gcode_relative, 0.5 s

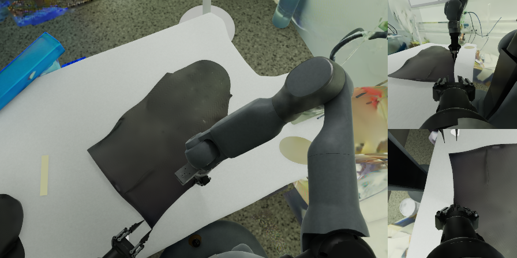R 315 -99 13, -7 12 -99, 97 23 -4, 9. L 249 116 68, 31 -81 -50, -93 -35 0, 38. Camera 159 -12 1159, 28 -14 -95, -45 -89 0

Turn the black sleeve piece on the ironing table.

T1 G91 G1 X-0.2 Y-0.3 Z0.3 A0.0 B0.0 C0.0 S0.0
T2 G91 G1 X0.0 Y0.0 Z0.0 A0.0 B0.0 C0.0 S38.8
